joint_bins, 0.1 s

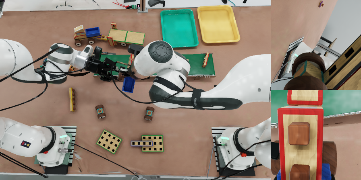R joints 49 5 15 -120 -6 145 76, 285 61 298, 19 32 -93, -11 -93 -34, 53. L joints -19 3 -4 -144 -87 104 29, 312 122 255, -30 -93 -24, 40 -34 85, 52. Camera -22 4 1024, 31 4 -95, 1 -100 -4

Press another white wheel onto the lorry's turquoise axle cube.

128 128 128 128 128 128 128 35 128 129 127 128 127 129 128 35
